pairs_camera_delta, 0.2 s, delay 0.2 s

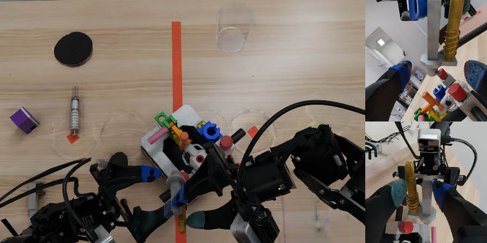R 0 127 586, -88 42 25, -48 -76 -43, 32. L -23 104 638, 92 -33 -19, 38 79 47, 60. Camera 816, 0 -30 -95

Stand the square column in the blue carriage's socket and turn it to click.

R: position x=+0 y=+0 z=+0 grip=-32 | L: position x=+13 y=-3 z=-3 rotation rx=-0.1 ry=+0.5 rz=+0.4 grip=-1
